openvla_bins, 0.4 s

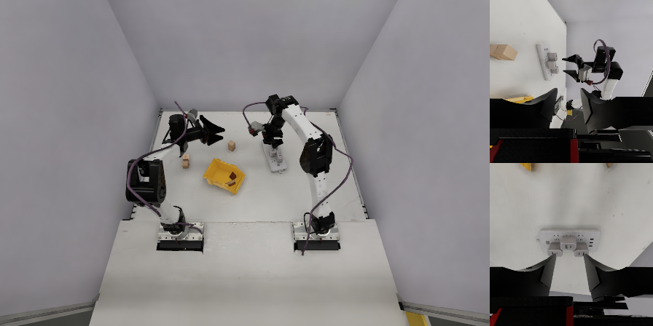R 141 -108 1019, -30 53 79, -24 -85 47, 63. L -113 -136 927, 83 -33 45, 24 -52 -82, 54. Camera 974, 0 -49 -87

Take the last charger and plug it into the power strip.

128 127 128 128 128 128 175 128 128 128 128 128 128 149
